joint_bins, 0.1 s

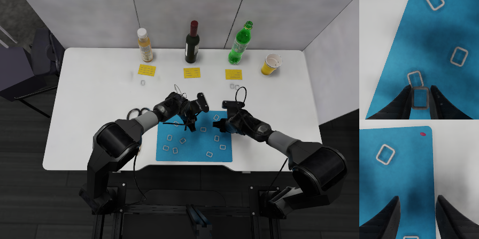R joints 35 101 -51 -17 37 49, 287 -162 62, 22 -4 -97, -6 -100 3, 36. L joints -43 120 -81 -10 41 36, 320 -7 53, 8 -27 -96, -94 -34 1, 18. Camera 40 47 912, 30 -1 -95, 2 -100 1

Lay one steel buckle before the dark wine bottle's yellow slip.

140 125 138 121 124 147 94 134 141 105 128 132 120 17
